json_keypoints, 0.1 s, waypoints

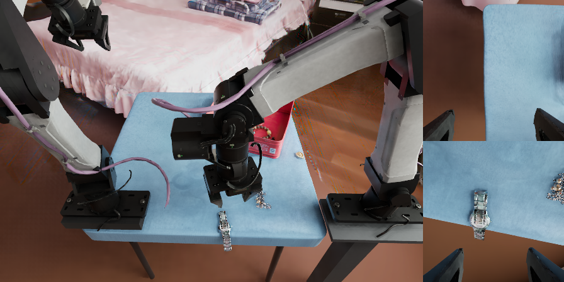R -14 15 93, -2 -3 -100, 27 -96 2, 51. L 275 353 311, 46 0 -89, 0 -100 0, 63. Camera -322 33 562, 72 5 -69, 4 -100 -3
{"right": {"points": [-11.1, 17.7, 212.6, -23.7, 49.1, 92.1, -4.4, -19.7, 93.3]}, "left": {"points": [219.4, 353.1, 416.8, 275.0, 311.0, 310.7, 275.2, 394.1, 310.4]}}

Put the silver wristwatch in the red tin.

{"right": {"points": [-32.2, 27.8, 199.9, -39.2, 63.4, 80.1, -27.6, -7.5, 79.8]}, "left": {"points": [219.7, 352.2, 417.1, 275.3, 310.5, 310.7, 275.4, 394.1, 310.8]}}
